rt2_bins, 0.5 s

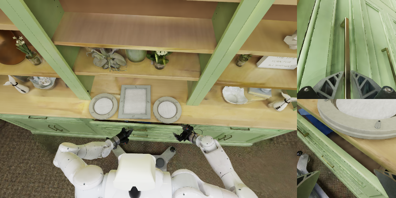R 372 -276 187, 51 49 -71, 69 -73 0, 87. L 396 107 69, 65 -65 -40, -51 2 -86, 9. Camera 41 -38 1353, 46 1 -89, 4 -100 1

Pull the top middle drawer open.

0 128 128 128 128 128 128 0 88 128 127 130 130 128 255
